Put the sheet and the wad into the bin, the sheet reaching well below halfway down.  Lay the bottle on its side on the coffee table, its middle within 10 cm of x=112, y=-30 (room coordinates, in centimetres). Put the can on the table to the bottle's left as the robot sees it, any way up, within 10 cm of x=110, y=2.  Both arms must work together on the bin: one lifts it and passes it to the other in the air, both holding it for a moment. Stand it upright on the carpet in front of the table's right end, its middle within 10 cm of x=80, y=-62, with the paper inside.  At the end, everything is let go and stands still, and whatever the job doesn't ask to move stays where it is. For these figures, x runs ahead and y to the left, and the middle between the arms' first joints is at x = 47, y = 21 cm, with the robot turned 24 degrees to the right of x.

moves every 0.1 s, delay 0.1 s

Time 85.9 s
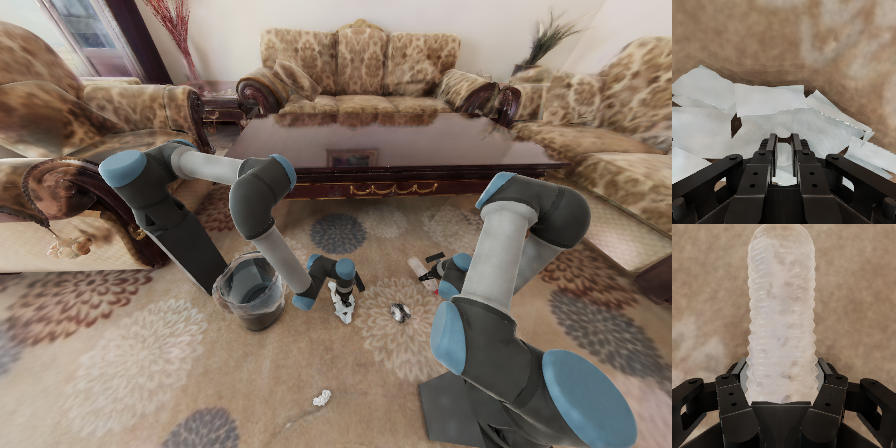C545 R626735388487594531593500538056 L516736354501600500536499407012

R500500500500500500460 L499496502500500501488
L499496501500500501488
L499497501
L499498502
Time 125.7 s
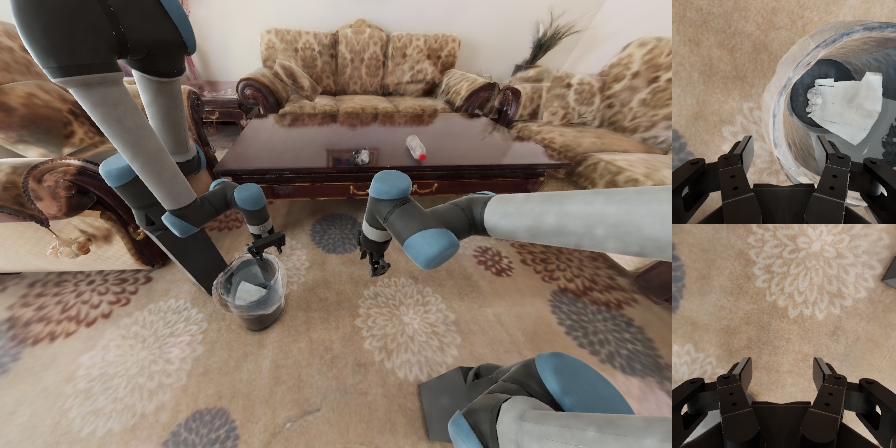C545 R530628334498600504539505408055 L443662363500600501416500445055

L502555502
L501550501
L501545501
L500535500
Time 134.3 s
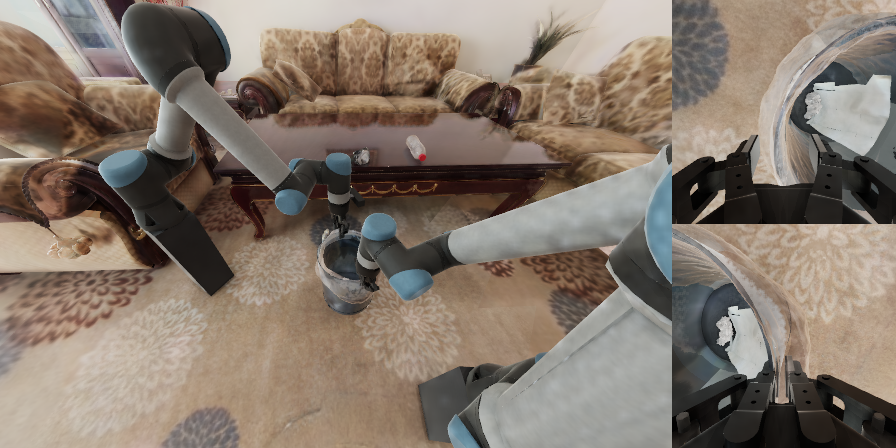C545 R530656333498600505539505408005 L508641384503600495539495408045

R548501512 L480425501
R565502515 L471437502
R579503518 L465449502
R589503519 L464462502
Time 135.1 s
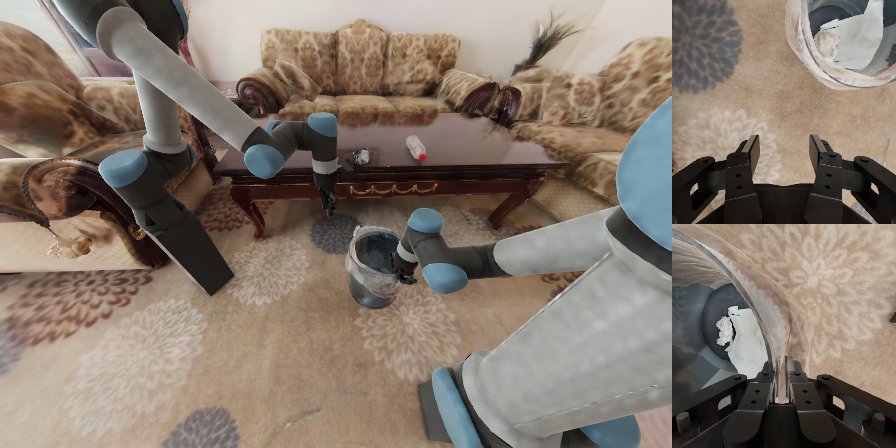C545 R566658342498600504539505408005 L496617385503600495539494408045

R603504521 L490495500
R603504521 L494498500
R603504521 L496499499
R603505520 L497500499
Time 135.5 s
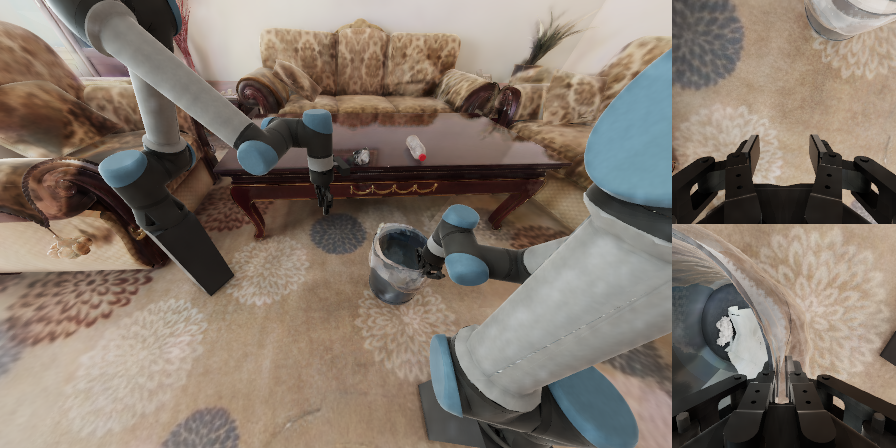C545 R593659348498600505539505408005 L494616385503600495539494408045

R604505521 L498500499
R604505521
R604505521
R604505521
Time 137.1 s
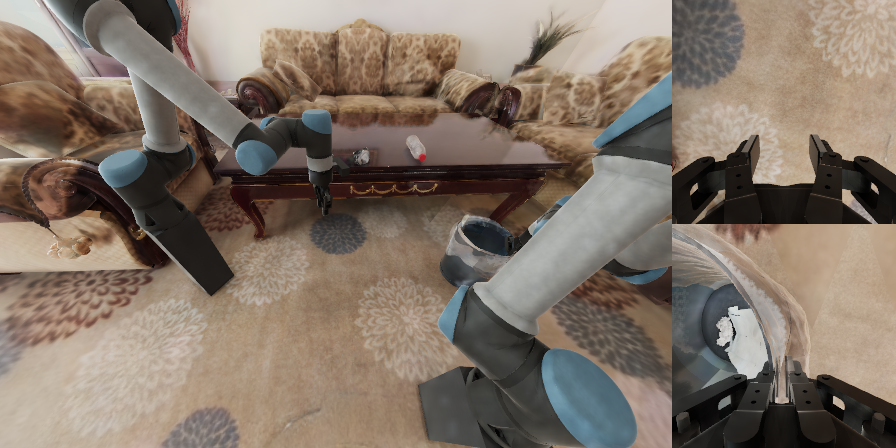C545 R684666368498600505539505408005 L493616385502600495539495408045

R539538507
R526536505
R517533503
R510525502
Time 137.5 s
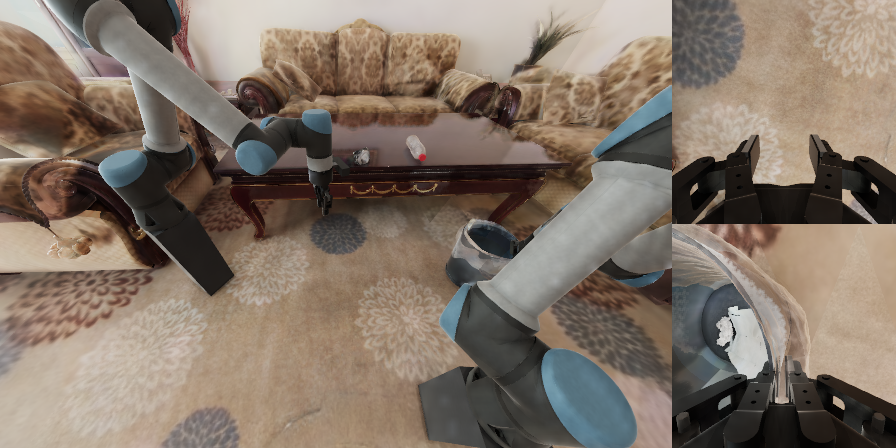C545 R692674370498600505539505408005 L493616385503600495539495408045

R506519501
R504512501
R503507501
R503504501
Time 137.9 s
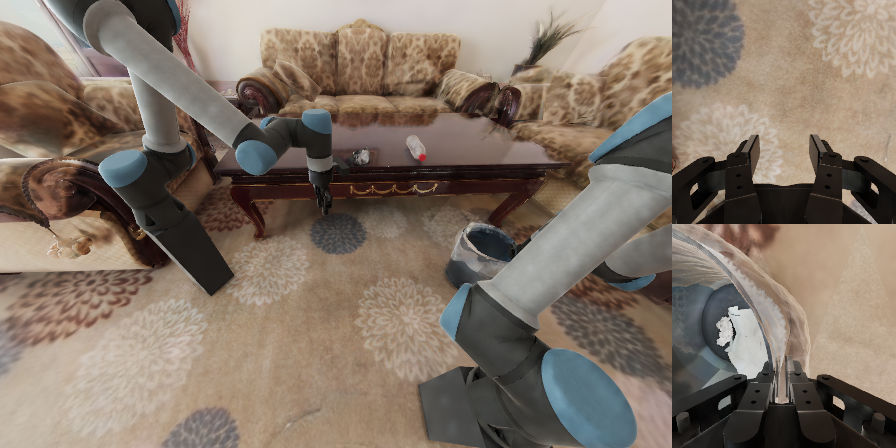C545 R693678370498600505539505408005 L493616385503600495539495408045

R503502501
R502501500
R502501500
hold
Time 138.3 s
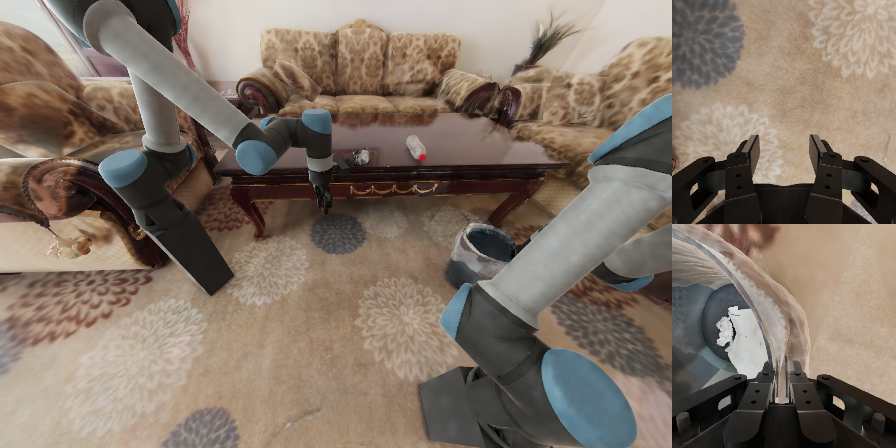C545 R694679370498600505539505408005 L493616385503600495539495408045

hold
hold
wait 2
R499499500500500500540
R499498500500500500540
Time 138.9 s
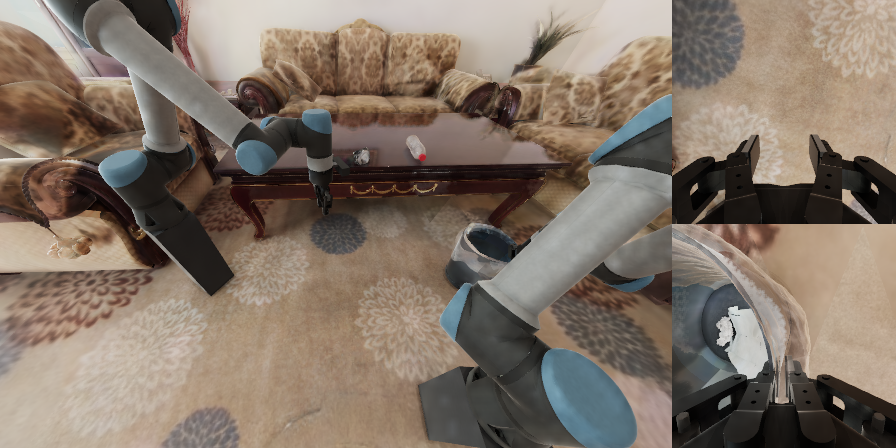C545 R694679370498600505539506408005 L493616385503600495539495408045

R499498500500500500540
R499497500500500500540
R499489500500500500529
R499480500500500500514
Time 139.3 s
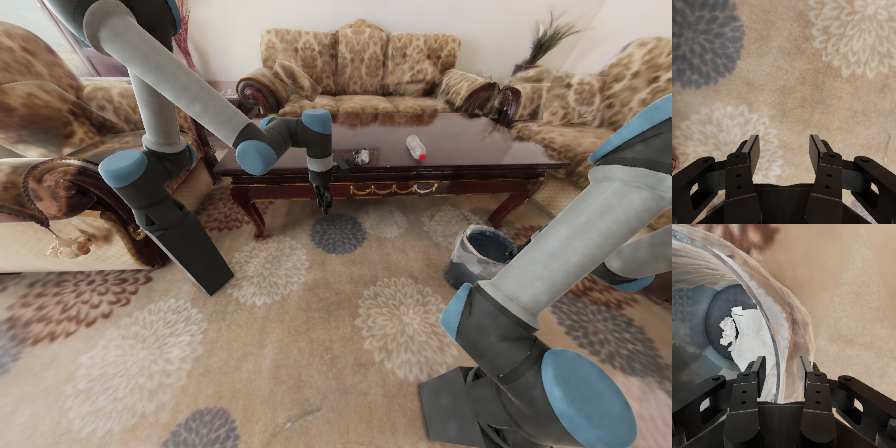C545 R694679370498600505539506408045 L493616385503600495539495408045

R499464500
R499451500
R499441499
R499435499
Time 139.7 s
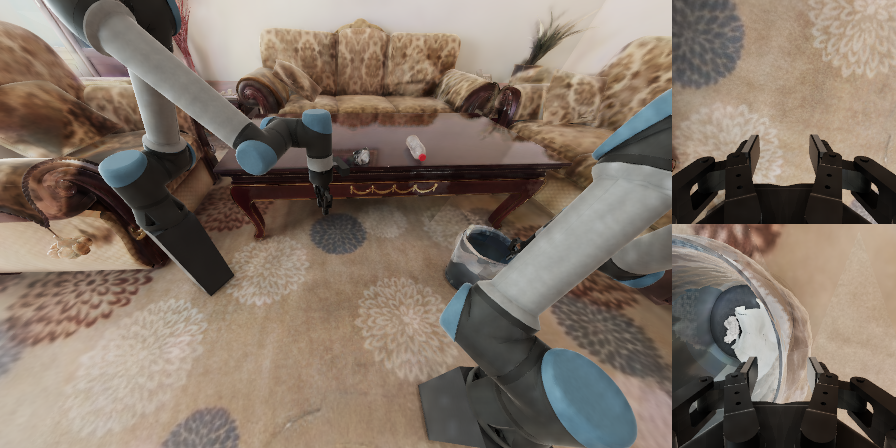C545 R694668371498600505539506408045 L493616385503600495539495408045

R499437499
R499440499
R499448500
R499455500
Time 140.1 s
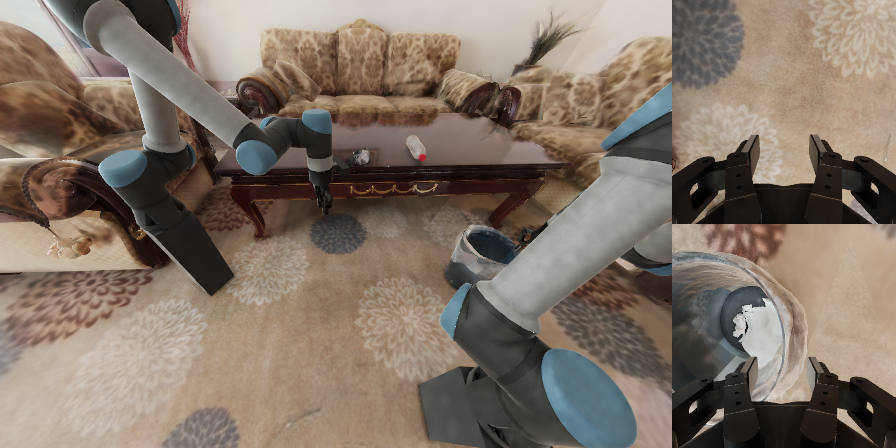C545 R694655370498600505539506408045 L493616385503600495539495408045

R499465500
R499473500
R499482500
R499488500
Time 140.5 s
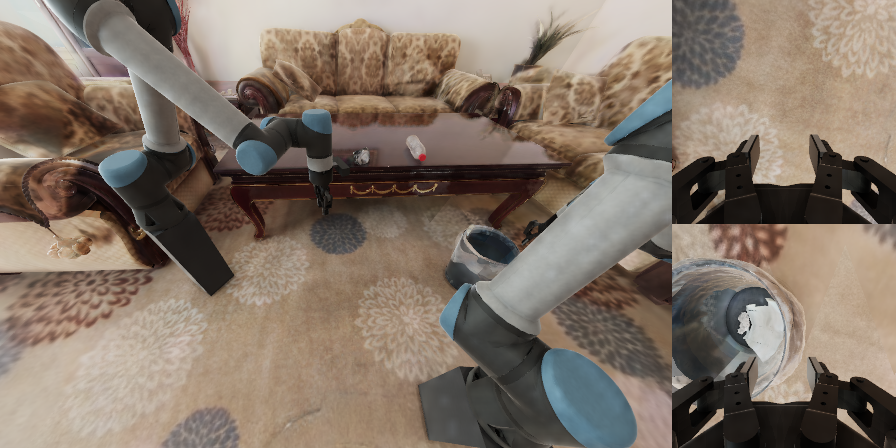C545 R694648370498600505539506408045 L493616385503600495539495408045

R499493500
R499496500
R499497500
R499498500
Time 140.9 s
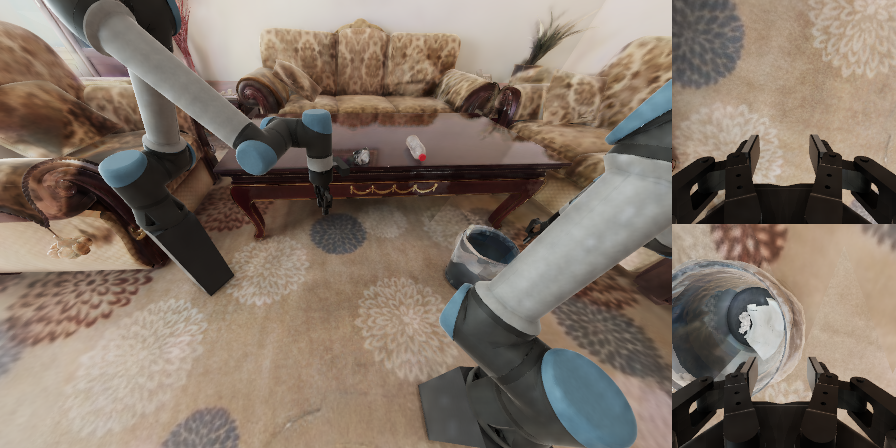C545 R694646370498600505539506408045 L493616385503600495539495408045

hold
hold
hold
hold
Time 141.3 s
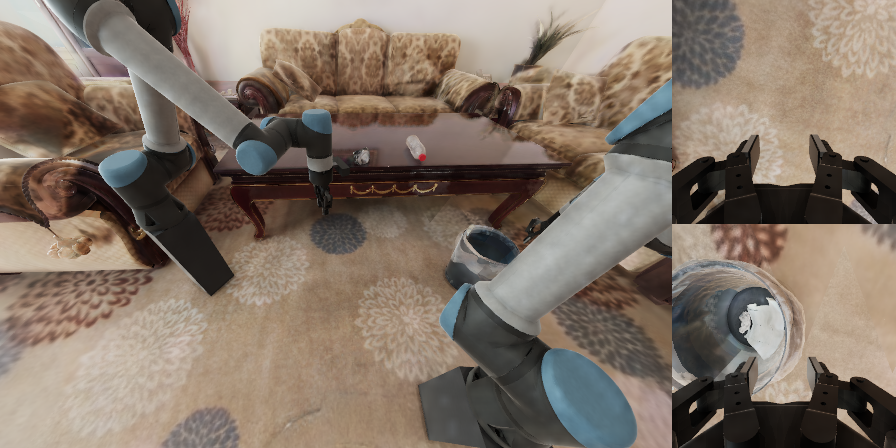C545 R694646370498600505539506408045 L493616385503600495539495408045

hold
hold
hold
hold
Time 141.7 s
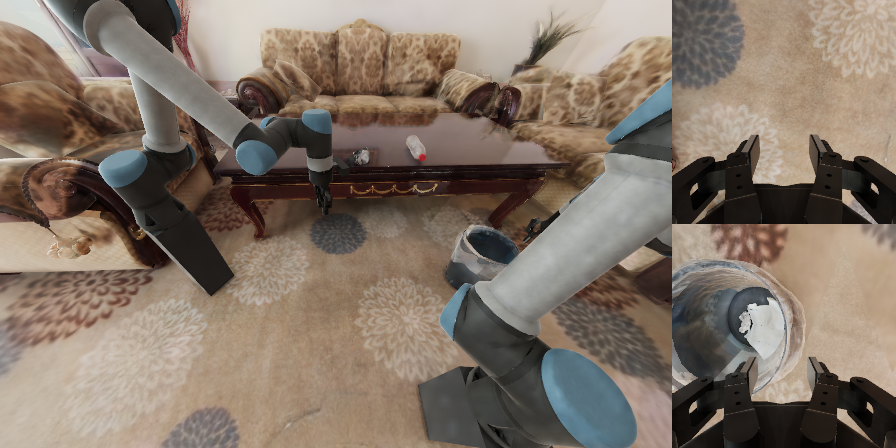C545 R694646370498600505539506408045 L493616385503600495539495408045

hold
hold
hold
hold
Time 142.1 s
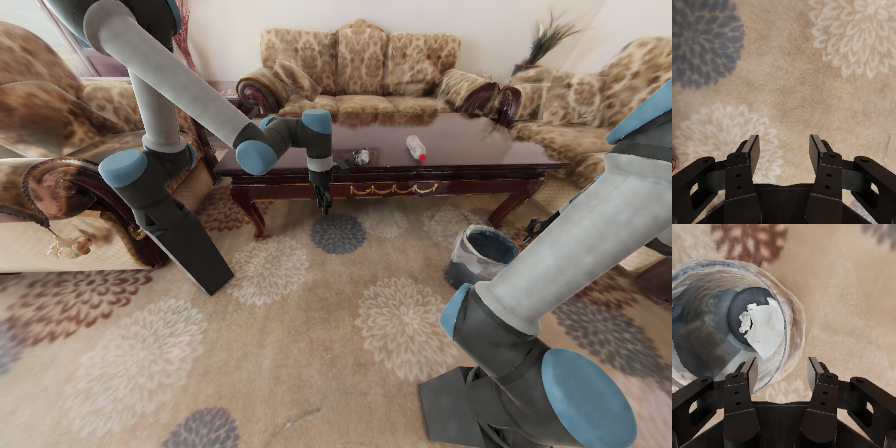C545 R694646370498600505539506408045 L493616385503600495539495408045

hold
hold
hold
hold
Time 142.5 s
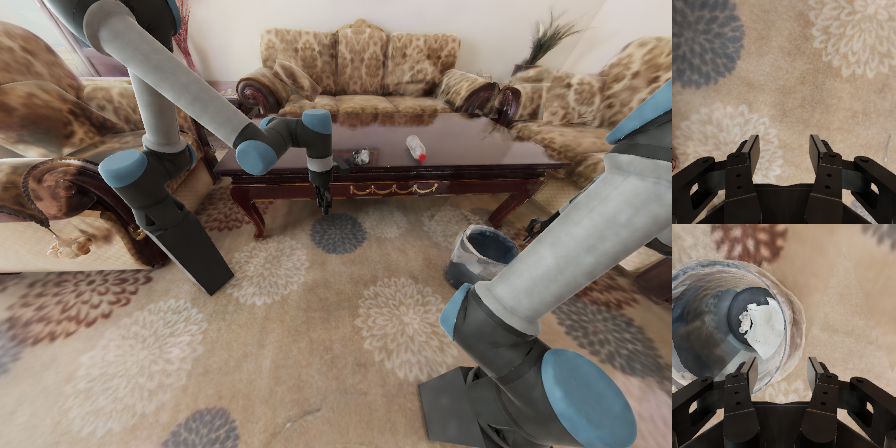C545 R694646370498600505539506408045 L493616385503600495539495408045

done
